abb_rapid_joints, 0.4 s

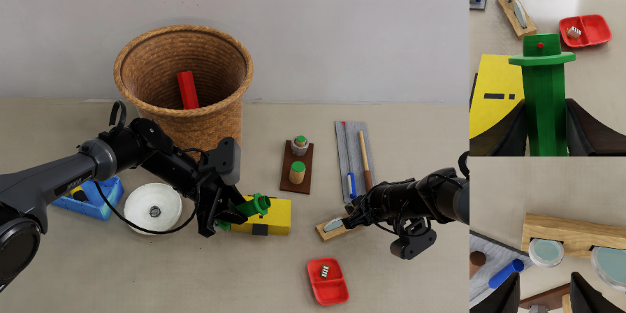R joints -2 111 -54 51 23 96, 403 -266 52, 45 26 -85, -53 84 -2, 36. L joints -25 120 -86 -53 57 96, 347 -30 118, -9 -71 -70, -99 2 11, 26. Camera -15 -27 723, 63 1 -78, 2 -100 0
T_ROB_R: MoveAbsJ [-2.2,111.3,-54.0,51.0,23.2,96.5], vmax, fine, tool0;
T_ROB_R: g_MoveTo 36.4;
T_ROB_L: MoveAbsJ [-25.4,120.1,-86.2,-52.8,57.3,95.5], vmax, fine, tool0;
T_ROB_L: g_MoveTo 25.9;

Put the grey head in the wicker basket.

T_ROB_R: MoveAbsJ [1.3,114.6,-72.0,44.6,33.4,74.2], vmax, fine, tool0;
T_ROB_R: g_MoveTo 35.9;
T_ROB_L: g_MoveTo 0.0;
